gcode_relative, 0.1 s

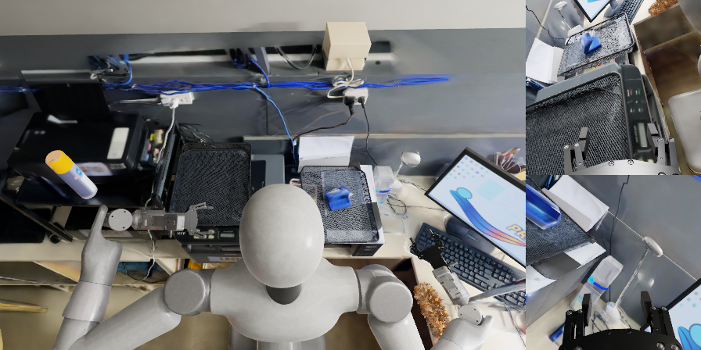R 234 -492 249, 94 35 5, 24 -75 61, 58. L 237 231 389, 22 -85 -48, -91 1 -42, 70. Camera -165 36 1277, 54 2 -84, 1 -100 -2

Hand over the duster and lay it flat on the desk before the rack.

T1 G91 G1 X-16.1 Y-10.2 Z-14.4 A0.2 B2.6 C-2.1 S58.1
T2 G91 G1 X0.0 Y0.0 Z0.0 A0.0 B0.0 C0.0 S70.3
